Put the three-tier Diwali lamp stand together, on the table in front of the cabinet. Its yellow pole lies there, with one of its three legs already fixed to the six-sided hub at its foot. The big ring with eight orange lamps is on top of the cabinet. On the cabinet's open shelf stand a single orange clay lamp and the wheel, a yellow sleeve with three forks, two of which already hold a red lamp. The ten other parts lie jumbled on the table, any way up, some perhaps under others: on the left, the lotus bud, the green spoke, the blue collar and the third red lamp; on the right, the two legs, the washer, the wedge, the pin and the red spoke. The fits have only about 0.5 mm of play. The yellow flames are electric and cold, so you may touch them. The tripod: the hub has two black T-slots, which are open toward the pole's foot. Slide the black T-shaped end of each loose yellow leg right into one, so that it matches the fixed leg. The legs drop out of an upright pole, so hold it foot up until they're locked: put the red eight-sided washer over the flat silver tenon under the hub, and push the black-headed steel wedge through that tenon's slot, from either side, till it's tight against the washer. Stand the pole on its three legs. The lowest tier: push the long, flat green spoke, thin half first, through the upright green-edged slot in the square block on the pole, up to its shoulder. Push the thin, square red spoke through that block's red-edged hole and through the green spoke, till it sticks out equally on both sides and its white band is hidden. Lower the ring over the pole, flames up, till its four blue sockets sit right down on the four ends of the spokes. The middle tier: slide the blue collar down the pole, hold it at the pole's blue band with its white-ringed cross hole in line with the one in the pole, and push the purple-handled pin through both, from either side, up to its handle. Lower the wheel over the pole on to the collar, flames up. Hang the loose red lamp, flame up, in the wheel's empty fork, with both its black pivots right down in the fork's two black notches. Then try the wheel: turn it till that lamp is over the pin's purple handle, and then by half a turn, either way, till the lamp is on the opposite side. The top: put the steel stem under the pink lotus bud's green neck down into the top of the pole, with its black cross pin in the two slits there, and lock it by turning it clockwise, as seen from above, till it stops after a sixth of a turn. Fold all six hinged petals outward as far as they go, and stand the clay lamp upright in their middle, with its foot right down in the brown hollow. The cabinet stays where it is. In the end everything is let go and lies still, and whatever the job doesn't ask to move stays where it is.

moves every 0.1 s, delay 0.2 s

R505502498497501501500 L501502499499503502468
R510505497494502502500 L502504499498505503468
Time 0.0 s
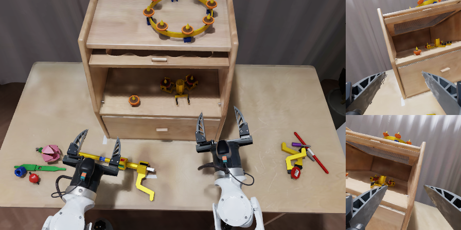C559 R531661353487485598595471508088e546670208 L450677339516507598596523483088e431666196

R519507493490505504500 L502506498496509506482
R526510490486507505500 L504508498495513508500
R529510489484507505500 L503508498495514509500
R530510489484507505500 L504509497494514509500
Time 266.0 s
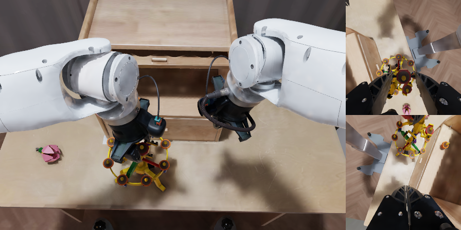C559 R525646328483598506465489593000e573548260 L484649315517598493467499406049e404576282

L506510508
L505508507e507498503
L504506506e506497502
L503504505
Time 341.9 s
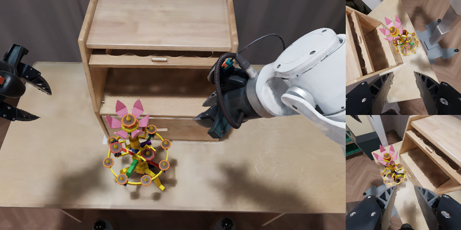C559 R514623325448580529550500587039e599566245 L434616325530594518462529412050e379570245

R509500502
R507499502
R503499501
Re497495498
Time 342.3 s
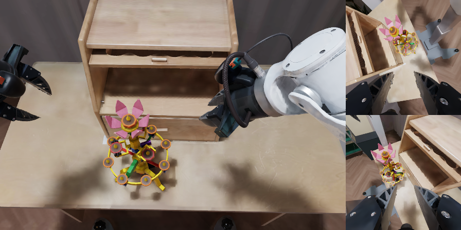C559 R517623325448580529550500587039e599565243 L434616325530594518462529412050e379570245

Re497495498
hold
hold
hold
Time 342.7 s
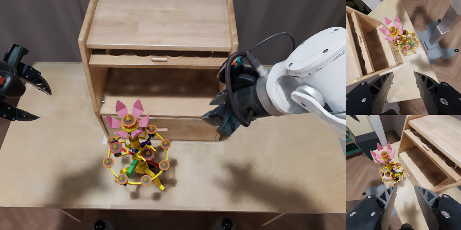C559 R517623326448580530550500587039e598564243 L434616325530594518462529412050e379570245

hold
hold
hold
hold
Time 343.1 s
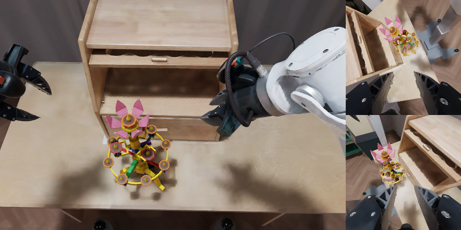C559 R517623326448580530550500587039e598564242 L434616325530594518462529412050e379570245

hold
hold
hold
hold
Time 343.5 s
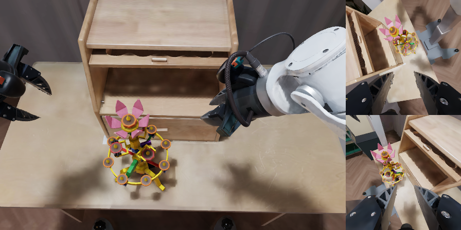C559 R517623325448580530550500587039e598564242 L434616325530594518462529412050e379570245

hold
hold
hold
hold
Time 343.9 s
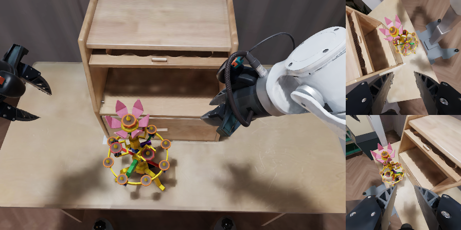C559 R517623325448580530550500587039e598564242 L434616325530594518462529412050e379570245

done
